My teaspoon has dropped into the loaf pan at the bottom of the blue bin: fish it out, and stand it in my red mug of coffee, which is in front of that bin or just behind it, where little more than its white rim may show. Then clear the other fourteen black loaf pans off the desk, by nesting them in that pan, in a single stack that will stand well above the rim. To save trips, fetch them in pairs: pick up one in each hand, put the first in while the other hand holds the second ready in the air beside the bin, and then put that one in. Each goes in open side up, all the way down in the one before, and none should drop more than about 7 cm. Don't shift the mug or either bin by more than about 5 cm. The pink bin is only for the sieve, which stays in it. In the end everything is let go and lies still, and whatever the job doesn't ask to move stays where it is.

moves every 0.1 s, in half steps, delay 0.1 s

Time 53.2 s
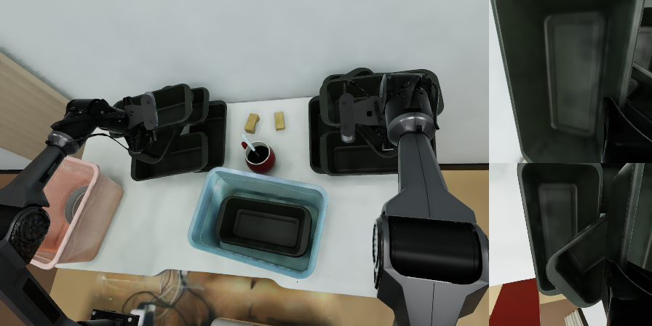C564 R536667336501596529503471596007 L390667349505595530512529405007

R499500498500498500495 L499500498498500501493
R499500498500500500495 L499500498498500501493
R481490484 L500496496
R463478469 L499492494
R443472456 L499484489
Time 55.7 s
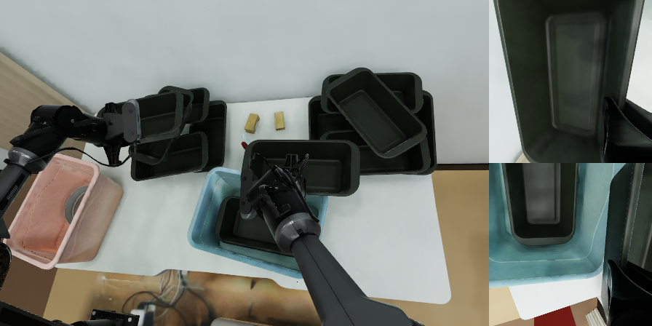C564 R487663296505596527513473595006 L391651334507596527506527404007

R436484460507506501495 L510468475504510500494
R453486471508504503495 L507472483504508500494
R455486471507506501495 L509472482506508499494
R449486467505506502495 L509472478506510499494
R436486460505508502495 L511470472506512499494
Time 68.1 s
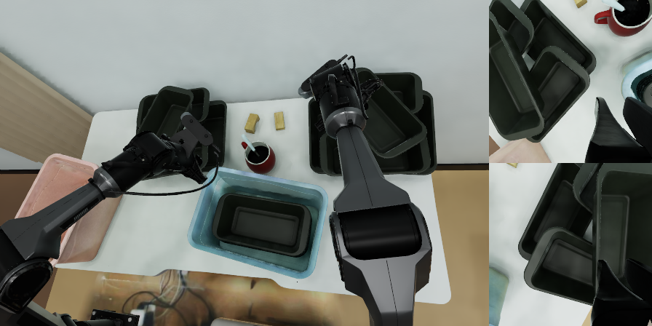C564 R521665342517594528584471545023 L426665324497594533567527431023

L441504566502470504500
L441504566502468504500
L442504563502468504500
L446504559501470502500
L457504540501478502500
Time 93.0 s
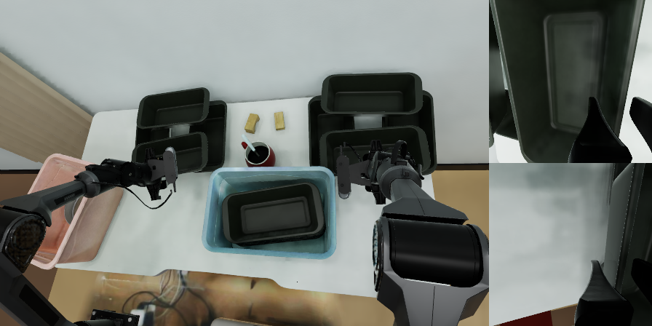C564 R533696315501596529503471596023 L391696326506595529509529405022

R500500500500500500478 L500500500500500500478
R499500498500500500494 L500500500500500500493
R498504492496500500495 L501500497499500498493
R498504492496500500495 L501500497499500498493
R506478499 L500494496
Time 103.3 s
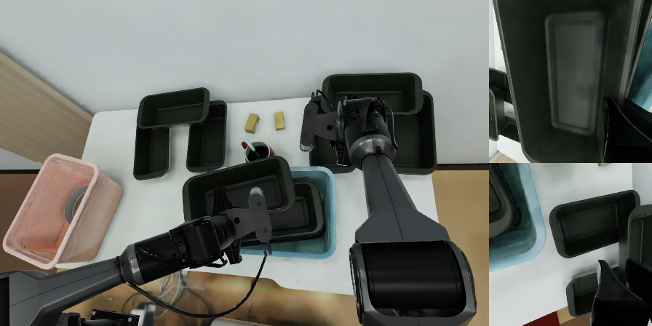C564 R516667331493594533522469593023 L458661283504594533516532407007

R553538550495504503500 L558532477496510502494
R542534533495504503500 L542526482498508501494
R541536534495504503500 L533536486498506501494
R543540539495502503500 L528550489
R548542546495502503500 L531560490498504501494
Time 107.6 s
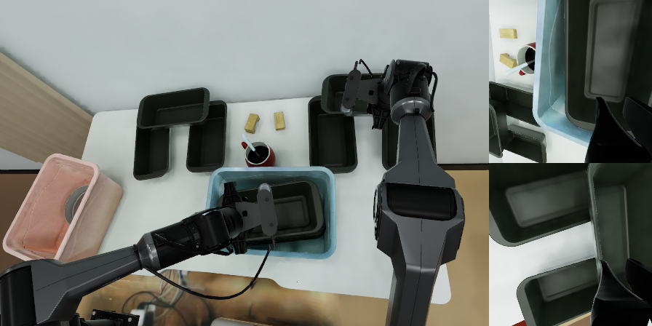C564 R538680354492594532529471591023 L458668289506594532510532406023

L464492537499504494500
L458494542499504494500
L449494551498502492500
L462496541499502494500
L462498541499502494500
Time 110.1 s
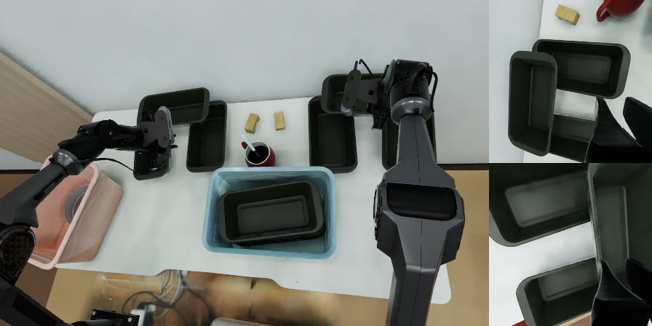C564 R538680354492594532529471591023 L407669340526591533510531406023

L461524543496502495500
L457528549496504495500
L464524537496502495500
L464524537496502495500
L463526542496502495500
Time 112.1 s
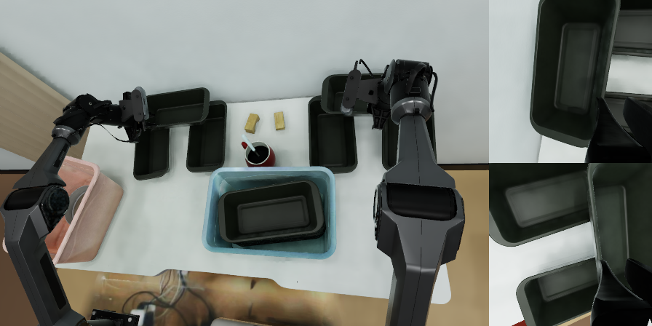C564 R538680354492594532529471591023 L382680365529590532511530405023

L509506496
L509506496
L509506496
L508506498
L506504499
hold
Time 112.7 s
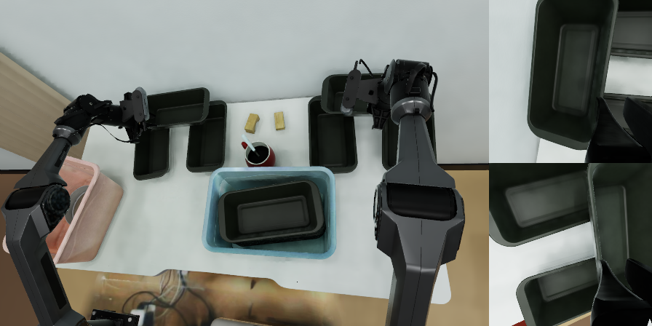C564 R538680354492594532529471591023 L383681365530590531511529405023

hold
hold
hold
R497524508499496498518 L512524506500502500517
R494546516499492498518 L518544509500502500517
R494546516500492500509 L515542508500502500508
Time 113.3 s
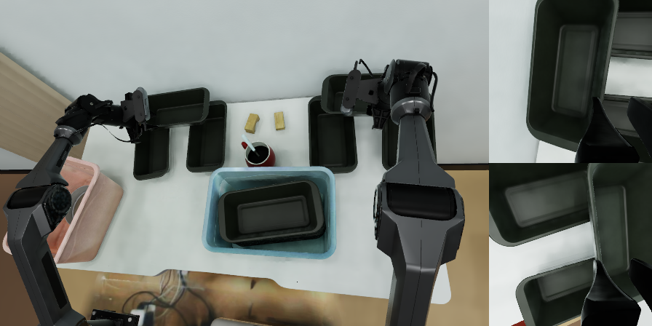C564 R538680354492594532528471592035 L383682365531590530511528405035

R494550514498494501500 L519540511
R492546515 L519532517
R493542517 L518528520
R492538515 L515526517
R493532512 L513522514
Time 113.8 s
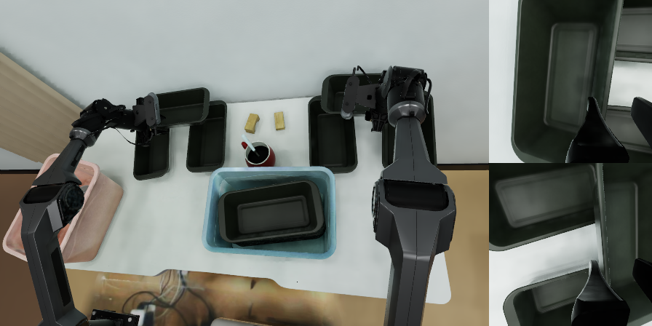C564 R538690357491594531526472592040 L386692366531591528509527404039

R492528511 L511516513
R491526509 L511514513
R491526509500498500500 L511512513
R491524509 L510514511
R491522509 L509512509
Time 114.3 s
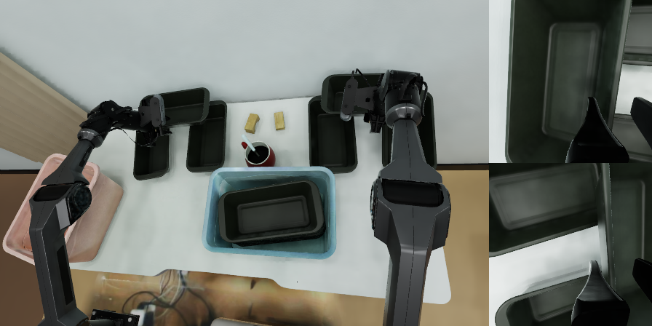C564 R537693358491594532525472592040 L388695368532590529509527404039

R492518506 L506506508
R493514503 L505502506
R495510503 L503498507
R495508503 L505498506
R495510503 L505498506
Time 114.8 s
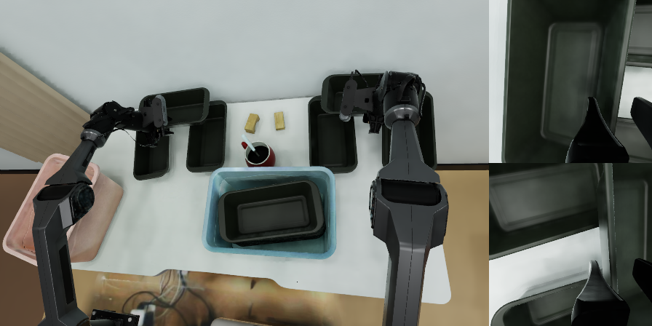C564 R537694359491594532525471592040 L388696368532590529509527404039

R495510503 L503500505
R495508503
R496504500
hold
hold
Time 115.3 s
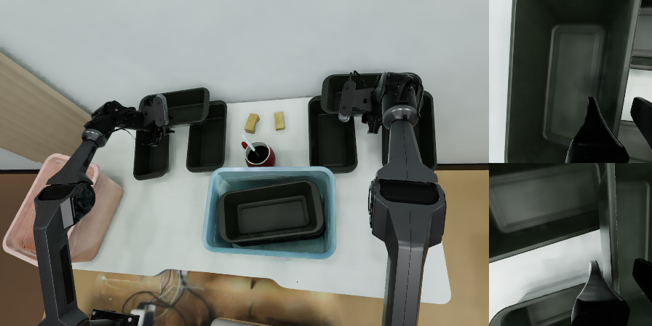C564 R536696359491594532525471593040 L389696369531590530510528405039

hold
hold
R500502500500498500460 L500500500500500500460
R500500500500498500460 L500500500500500500460
R500500500500500500475 L500500500500500500476
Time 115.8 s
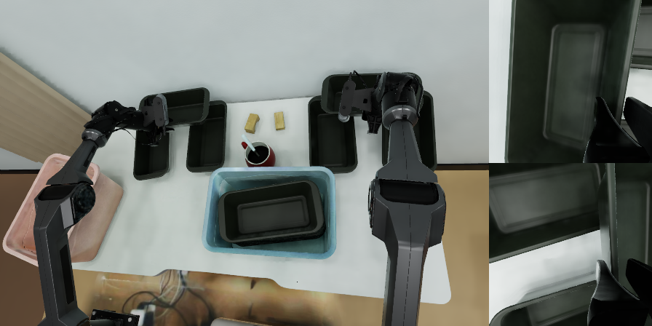C564 R536696359491594532524471593017 L389696369531590530509529405016

R500500500500500500493 L499500498500498500492
R500504496498502501494 L498506492497498499494
R499504494496502502494 L499506489495498498494
R499504494496502502494 L500506491495500498494
R498496492 L505484478
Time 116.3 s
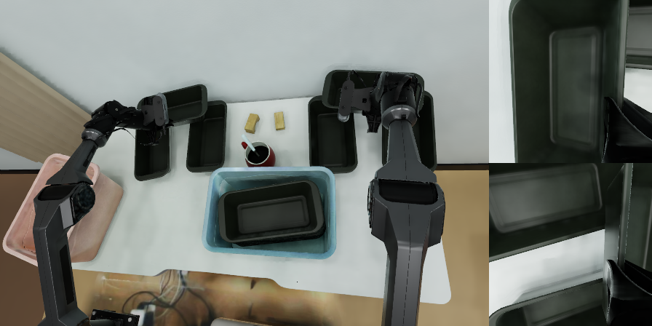C564 R536695360491594533522470593007 L389696370531590532509531405007

R498490492 L510464466
R498482487 L517442456
R498472486 L522424458
R498464487 L526408467511500499494
R498452492 L531396476515502499494
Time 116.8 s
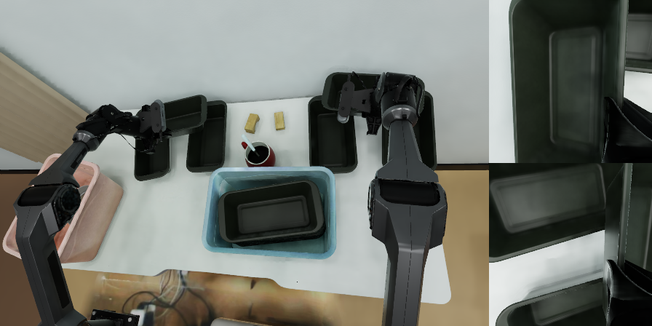C564 R535694356490595529524474593007 L390690357531592523510521403007

R500442496 L530390479517502498494
R502434499508498498494 L531394476517502498494
R501428502510498497494 L534404470515502499494
R503426501510498497494 L542412467515502499494
R503428501510498497494 L544418463515502499494
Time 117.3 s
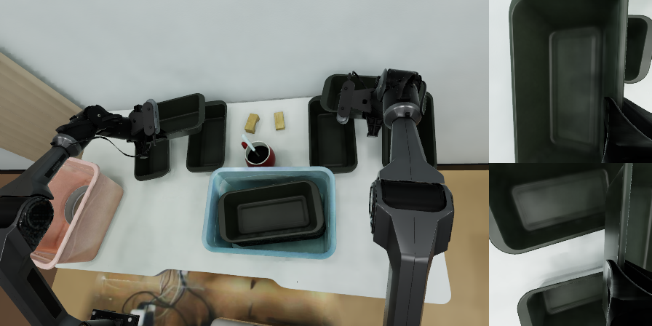C564 R535689353490596527525476594007 L396676348531592525510523403007

R502430499510498497494 L550428461516502501494
R502430499510498497494 L553436462516502501494
R502432499510498497494 L556442460516502501494
R502430499509498496494 L561450460515502499494
R504430498509498496494 L563458461515502499494
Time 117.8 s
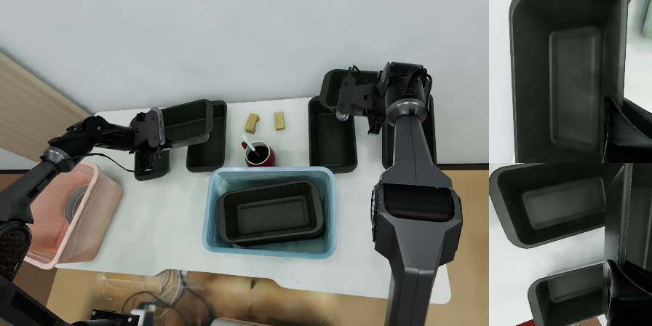C564 R534680350489596527525476594007 L406668335531592525510523403007

R504430498509496496494 L566464462515502499494
R505444502509496496494 L545466483515502499494
R504446500509496496494 L545468483515502499494
R505444496509496496494 L551470478515502499494
R504438494509496496494 L564470467515502499494
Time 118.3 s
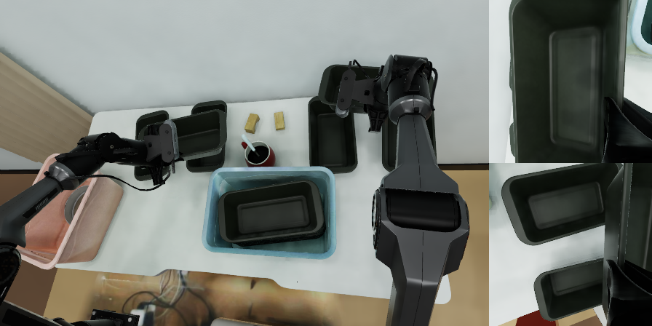C564 R533673348489595528526476594007 L416666325530592525510523403007

R504446500509496496494 L550470480514504498494
R504446498509498496494 L551470482516504497494
R503446492509498496494 L556470478516502497494
R501440488509498496494 L567470468516502497494
R503448496511498495494 L553470481515504495494
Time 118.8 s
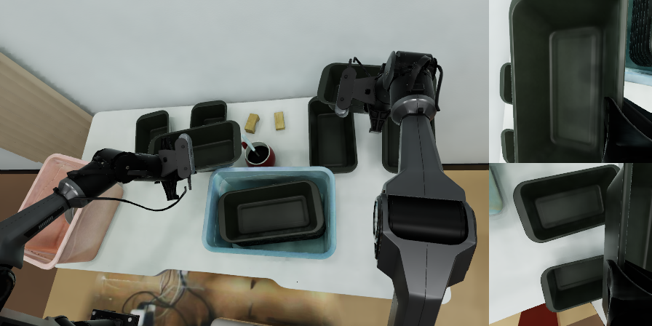C564 R533667345489595527526476594007 L426667315528592526510524403007

R502450495511498495494 L553470481515504495494
R499450489510498493494 L559468476515502495494
R499446485510498493494 L571468464515502495494
R503452496511498495494 L555470480514504493494
R500452496513498494494 L557470479514504493494
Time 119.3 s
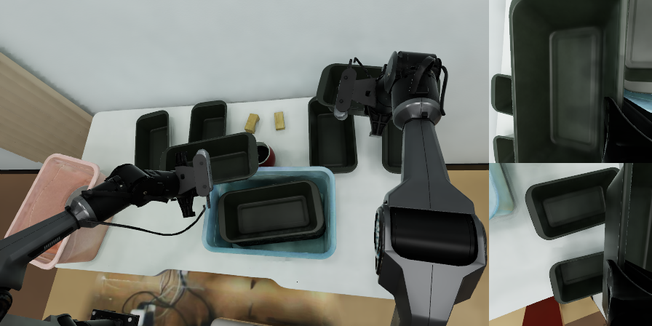C564 R532661340489596527527476593007 L437666304527592527510525404007

R497454488511498495494 L562470472514504493494
R494452483511498495494 L574470460514504493494
R497458495513498494494 L559472474512506492494
R497458495513498494494 L559472474512504492494
R495460489513498494494 L566472471512504492494
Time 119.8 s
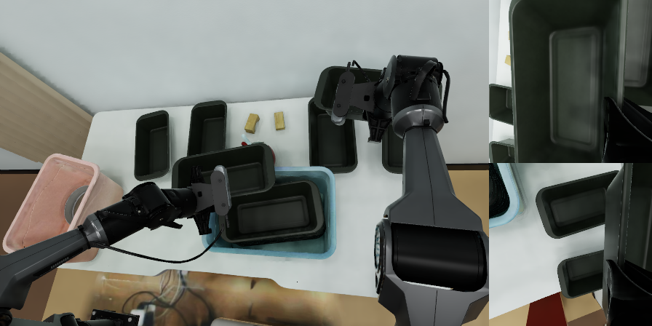C564 R530658334489596527528477593007 L446666296527592528510527404007

R494458483513500494494 L578472458512504492494
R497462493514498493494 L561474475510506493494
R497464493515498495494 L560476473510506493494
R495466489515498495494 L566478466508506494494
R493466481513500494494 L578478454508506494494
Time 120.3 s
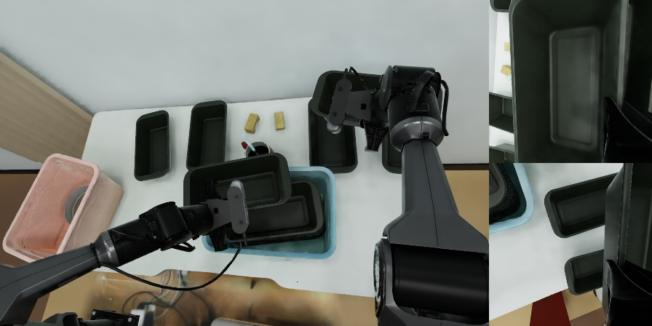C564 R528655329490596528529476593007 L455665288527591530510529405007

R497468493513498494494 L561476471507506492494
R496470491513498494494 L559494474507504492494
R493472486514500493494 L557510475508504494494
R491474482513500494494 L561518471508506494494
R495474494513498496494 L553506481507508492494
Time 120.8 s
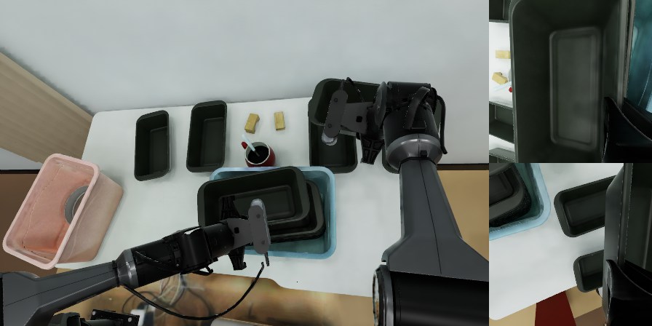C564 R525654322491596528531476592007 L464669280526592531511529405007

R498474501513498496494 L542504495508508489494
R499474503515498495494 L535508503507506488494
R499476503513498494494 L529516504506506488494
R500476504513498494494 L523516502505506491494
R502476508513496494494 L521512503504506494494
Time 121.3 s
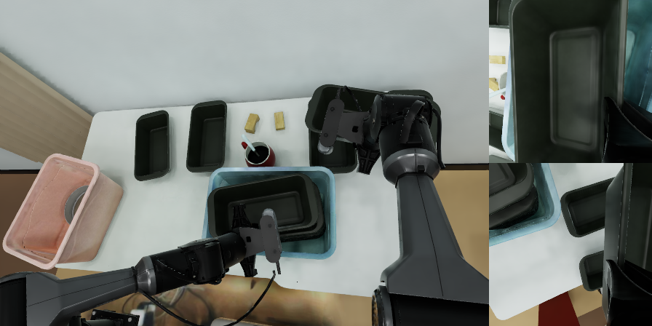C564 R524654318492595529532475591007 L468674278527591533511531405007

R502476508513496494494 L518508505504506494494
R503474510513496496494 L517506503505506496494
R503474510513496496494 L515506504505506496494
R503476510513498496494 L513508505505506496494
R503476510513496494494 L512506503505506496494
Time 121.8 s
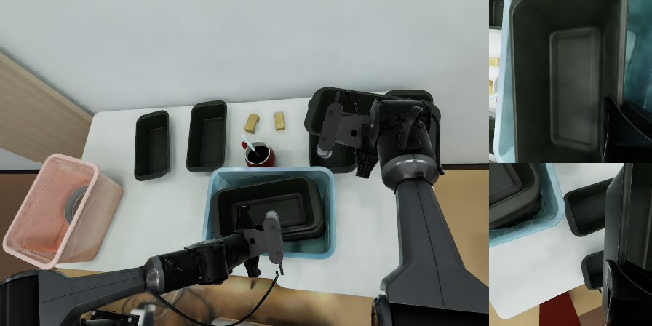C564 R523654317492595529533475591007 L469678278528590533510531406007

R504476513513496494494 L512500503505504496494
R503476516513496494494 L511496504503504496494
R505476515513496494494 L510494502
R505476515513496496494 L510494502503504496494
R505476515512496497494 L510494502503504496494
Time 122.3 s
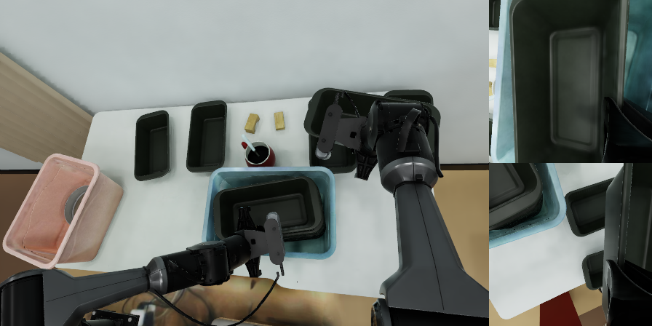C564 R523653316493595530533473591007 L469679278529590533510532406007

R504480513509496496494 L510494502
R503488510507498497494 L508494503
R502490508 L508494503
R501492506 L508494503
R499496503 L505494502
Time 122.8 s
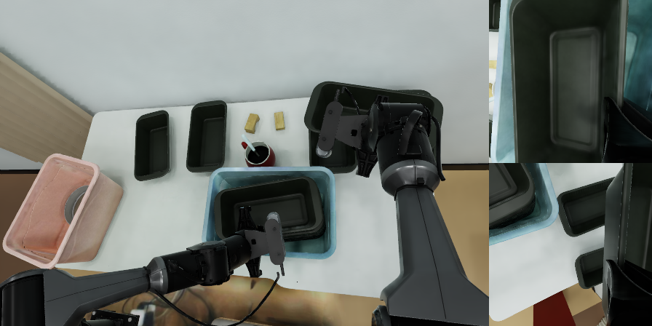C564 R524651318494594535532469590007 L469679278530589533510532406007

L503494501
L503496501
L503496501
L503496501
L503496501
L503496501
L503496501
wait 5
R493502495498498501494 L500500500500500500517
R486504489 L500500500500500500517
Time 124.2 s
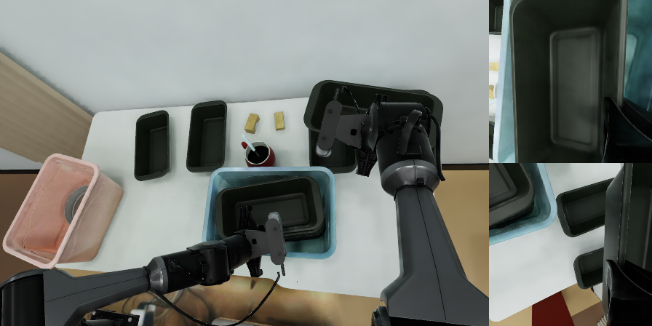C564 R523651318494594535531469590007 L470679278530589534509532406011

R472508478498494501494 L494474496500500500512
R459512466498490501494 L488450494
R458516463498490501494 L470438508498490501500
R459516466500492500494 L456440523496480502500
R463516469500492500494 L443448534495472504500
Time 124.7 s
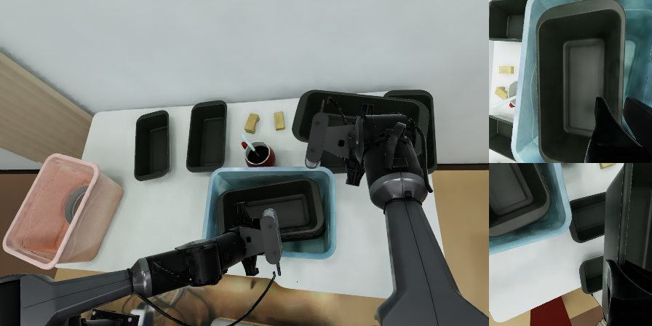C564 R516651313491594534525469592007 L469667279533588536511534407023

R474512479 L453474527494478505500
R476512478500496500494 L449484533494476505500
R473512475500496500494 L440488542494472505500
R466514470498494501494 L431484551495466504500
R476512478 L447490537495474503500
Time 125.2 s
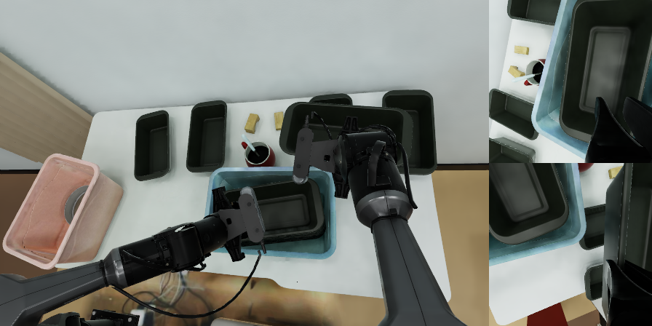C564 R509653308490594534520468593007 L459660288525588540526534409023

R476512478498496501494 L447496537495472503500
R472512474500496500494 L441500544495470503500
R466514470500494500494 L433500550495464503500
R463516469500494500494 L427502557495462503500
R463516469498494501494 L426504558494462501500
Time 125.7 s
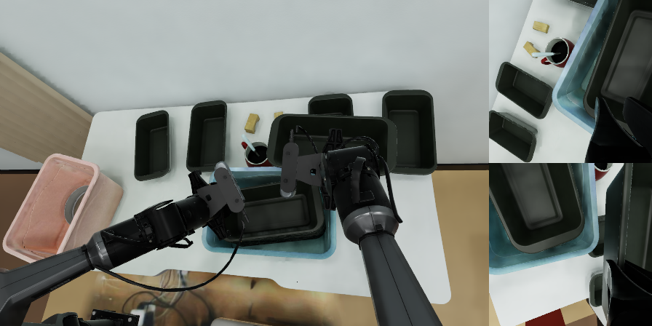C564 R504654304488594534516468594007 L450658297519588543541533415023

R463516469498494501494 L427506555496464502500
R465514468498494501494 L427508555496462502500
R465516468500494500494 L425510556495462503500
R465516468500494500494 L427510557495464503500
R465516468500494500494 L425516556495464503500
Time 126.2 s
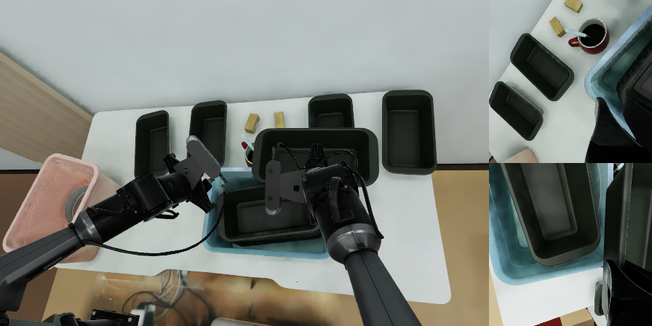C564 R495656298486593533510468594007 L436655311509588547562532428023

R465514468498494501494 L425522556493462503500
R465514468498494501494 L428526552493462503500
R465516468500494500494 L428530552493464503500
R465516468500494500494 L427534551493464503500
R465516468500494500494 L427538551493464503500
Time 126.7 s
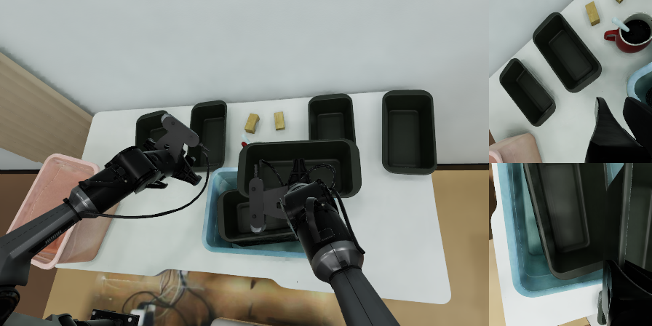C564 R487657292484593532505468595007 L424656322500588547576531443023

R466516470498494501494 L427546551493464503500
R466514470498494501494 L429550550493464503500
R467516469499494498494 L429554550493464503500
R478512477 L448544531493474503500
R480514476499496498494 L449550529495474503500
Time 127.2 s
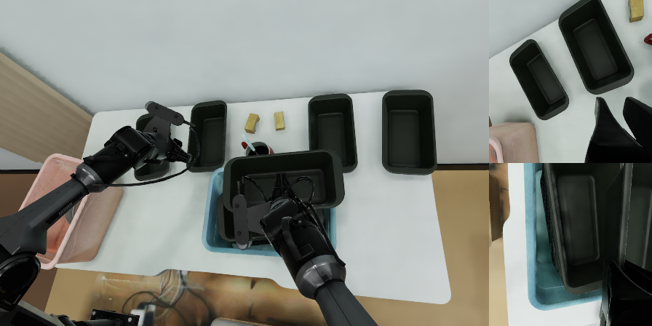C564 R480658287483593531499468595007 L412662334490588545587530461023

R474516475498496501494 L447558532495472503500
R470518470498494501494 L441568539494470501500
R479516479 L451556528494476501500
R482524480499496498494 L454558529495478503500
R482532480499496498494 L454562533496476502500
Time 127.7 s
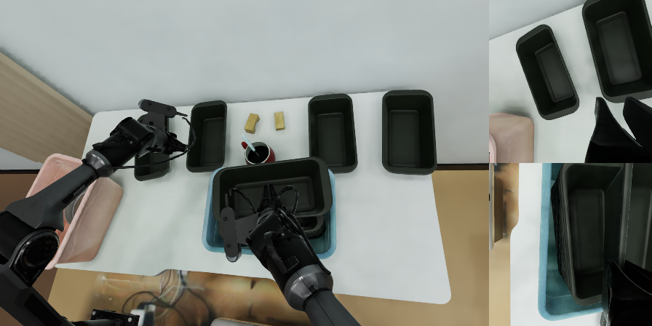C564 R474660282481593531495468595007 L403670341482589542592530476023

R477540475497496499494 L449572538496472502500
R486536480 L456560523496478500500
R492544484 L454560524496478500500
R497552488496498497494 L453564531496476500500
R497558488 L452568534496474500500
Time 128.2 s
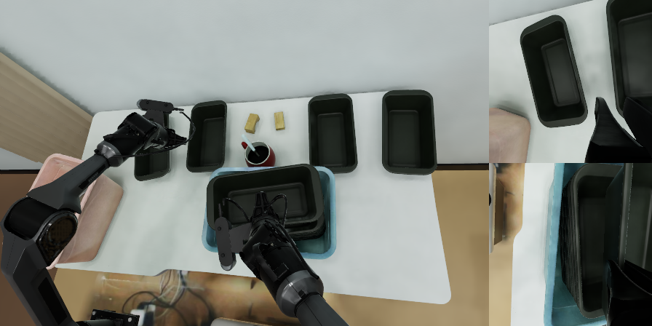C564 R470664280480593531493467594007 L395680350477589539595529490023

R497550490 L455560522494478501500
R500542491 L460554513493480503500
R503538492 L465548510495482503500
R505536491 L468546507494484501500
R505534491 L469542504492486502500
